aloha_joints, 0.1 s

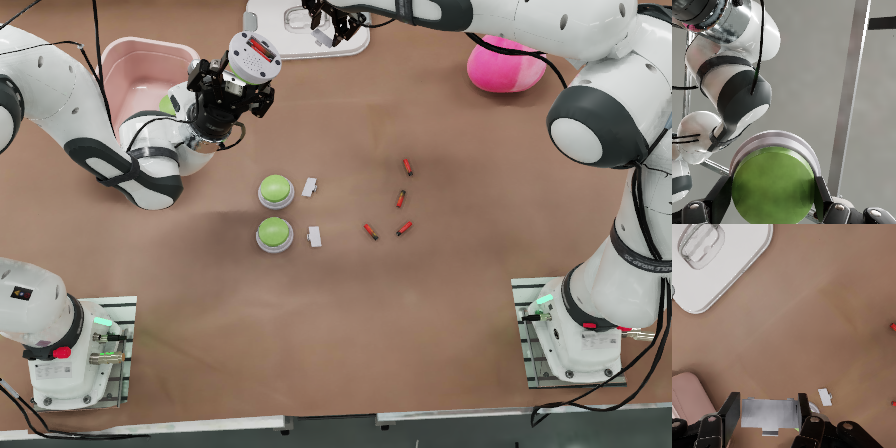R joints 51 18 -10 -88 9 115 80, 499 -34 331, 5 17 -98, -65 -74 -16, 48. L joints -16 17 -20 -146 -134 48 71, 306 95 478, -1 -54 84, 10 84 54, 66. Camera -272 -23 1195, 39 -1 -92, -5 -100 -1
[-0.277, 0.298, -0.355, -2.547, -2.330, 0.841, 1.233, 0.79, 0.895, 0.320, -0.182, -1.538, 0.153, 2.012, 1.393, 0.57]

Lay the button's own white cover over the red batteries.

[-0.292, 0.560, -0.448, -2.369, -2.278, 0.705, 0.803, 0.33, 0.896, 0.140, -0.137, -1.596, 0.073, 1.914, 0.985, 0.09]
